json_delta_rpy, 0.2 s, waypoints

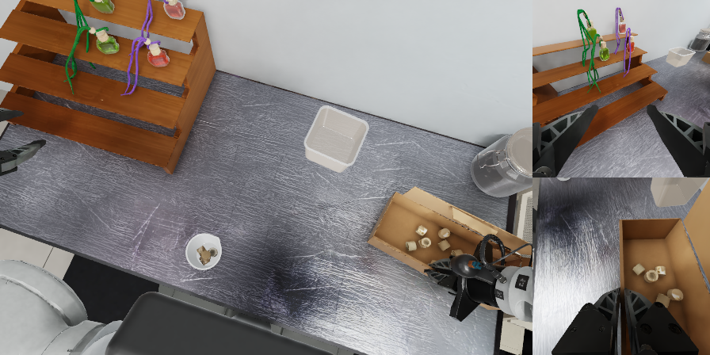R 264 -300 59, 10 46 -88, 98 -22 0, 5. L 260 508 184, 73 -39 -56, -49 -87 -3, 82. Camera 117 -11 821, 29 9 -95, 31 -95 0

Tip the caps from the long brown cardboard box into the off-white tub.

{"right": {"position": {"x": 1.5, "y": 4.6, "z": 15.4}, "rotation": {"roll": -5.0, "pitch": 1.1, "yaw": 0.5}, "grip": 0.00}}
